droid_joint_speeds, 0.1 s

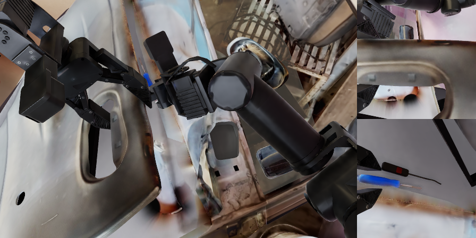R joints -39 -18 38 -92 -74 64 -42, 538 -7 134, 51 28 -82, 37 -92 -9, 31. L joints -93 43 -92 -89 26 -40 -76, 379 37 361, -31 -50 -81, -22 86 -46, 71. Camera 156 -4 889, 35 -7 -94, -19 -98 0

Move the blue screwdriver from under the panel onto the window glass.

[-0.02, 0.00, 0.04, 0.06, 0.06, -0.05, 0.09, 0.74, 0.00, 0.00, 0.00, 0.00, 0.00, 0.00, 0.00, 0.72]
